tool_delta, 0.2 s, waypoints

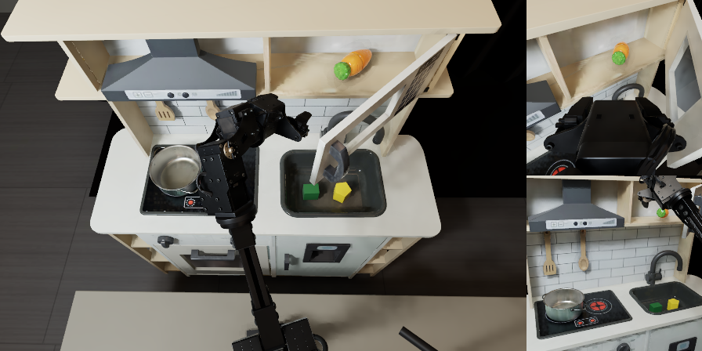R 19 399 311, 51 48 71, 81 -1 -58, 47. Camera 736, -3 89 46, 100 4 0

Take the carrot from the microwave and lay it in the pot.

R508500540493501503501
